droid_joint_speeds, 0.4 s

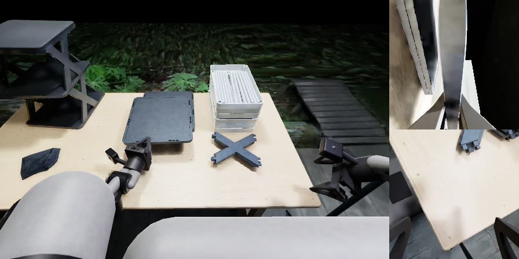R joints -36 103 -71 -124 28 -4 -22, 343 -291 130, 35 45 -82, 88 -45 13, 90. L joints 23 50 -11 -116 122 -6 -20, 512 221 79, 97 -23 -1, 1 1 100, 11. Torso joints 647. Base. Camera 61 61 607, 69 -1 -72, 0 -100 1

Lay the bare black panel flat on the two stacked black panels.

[0.00, 0.00, 0.00, 0.00, 0.00, 0.00, 0.00, 0.00, -0.43, -0.49, -0.04, 0.57, -0.21, 0.27, 0.21, 1.00, 0.000, 0.000, 0.000, 0.000]
